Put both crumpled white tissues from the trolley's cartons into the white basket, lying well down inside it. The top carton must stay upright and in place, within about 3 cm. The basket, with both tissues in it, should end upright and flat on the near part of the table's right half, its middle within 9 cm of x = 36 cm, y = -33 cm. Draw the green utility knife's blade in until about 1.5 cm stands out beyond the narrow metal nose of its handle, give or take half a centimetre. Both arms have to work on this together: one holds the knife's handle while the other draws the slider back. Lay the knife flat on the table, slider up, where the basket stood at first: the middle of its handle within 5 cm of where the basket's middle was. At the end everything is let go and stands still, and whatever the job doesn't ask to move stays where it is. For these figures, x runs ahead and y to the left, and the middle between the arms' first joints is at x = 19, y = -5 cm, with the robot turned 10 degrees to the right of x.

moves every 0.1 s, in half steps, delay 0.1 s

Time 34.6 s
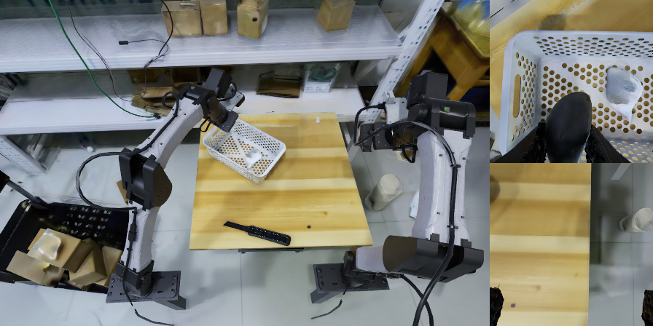C556 R589643363501588547600498501094 L487673409523587543582506443028

L501522492494500501490
L499522492493500503490
L499520494494500501490
L501510496
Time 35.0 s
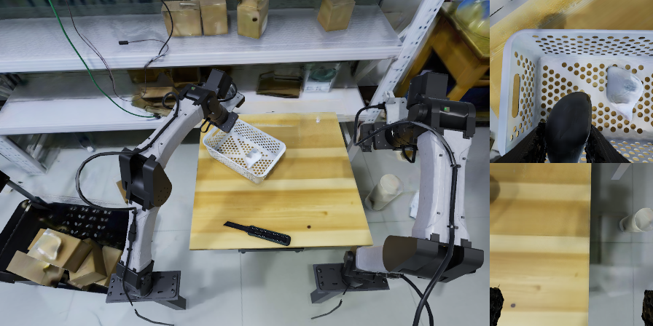C556 R589643363501588547600498501094 L487674409523588542582506443028

L500510498
L500508498
L500506498
L500506498
L501534504495500503490
L505562509491502507490
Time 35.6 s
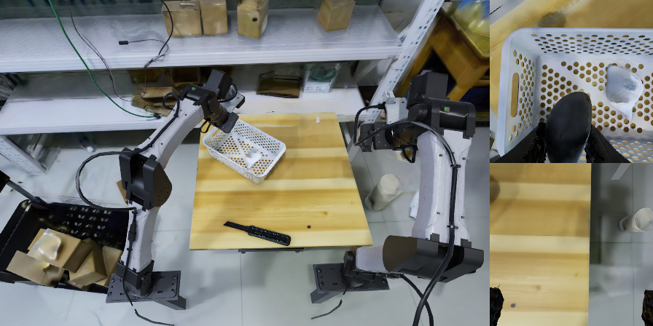C556 R589643363501588547600498501094 L487674408523588542582506443028

L508588514488502510490
L511608518486502510490
L513626520484502511490
L511604516488502510490
